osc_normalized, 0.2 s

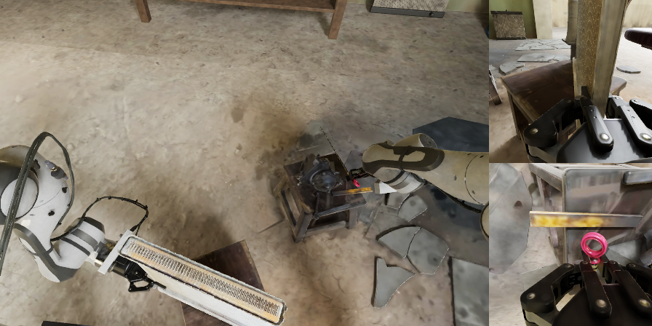R 665 -417 50, 21 33 -92, -34 91 25, 18. L 210 220 62, -29 -94 -17, -96 29 1, 23. Camera 35 -45 978, 58 5 -81, 9 -100 0

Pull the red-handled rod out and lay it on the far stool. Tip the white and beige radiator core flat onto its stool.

[0.000, -0.003, -0.031, -0.002, 0.009, -0.007, 1.00, 0.000, 0.000, 0.000, 0.000, 0.000, 0.000, 1.00]
